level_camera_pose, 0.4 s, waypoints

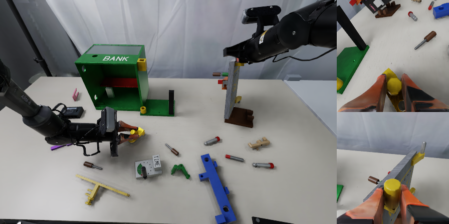R 232 208 462, 0 61 79, 100 -4 3, 20. L -121 434 338, 86 40 30, 18 32 -93, 18. Camera 481, 0 70 72, 100 0 0
R558552365500561579600496503020 L470609335586540530518532407018

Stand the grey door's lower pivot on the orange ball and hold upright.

R558552365500561579600496503000 L470610333587539529518530406000
